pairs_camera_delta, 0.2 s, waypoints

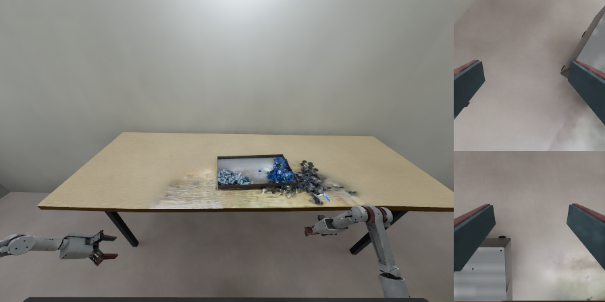R 417 396 737, -1 62 78, 100 0 1, 70. L -503 437 699, 44 51 74, 55 49 -67, 78. Base. Head 0 36. Camera 679, 0 -81 -59

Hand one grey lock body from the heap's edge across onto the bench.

R: position x=-1 y=-8 z=-5 rotation rx=+1.4 ry=-0.2 rz=+0.4 grip=-6 | L: position x=-3 y=-11 z=-4 rotation rx=-0.3 ry=+3.7 rz=+2.2 | base forward=+0 left=+0 turn_left=+0.0 | head pan=+0.0 tilt=-0.1
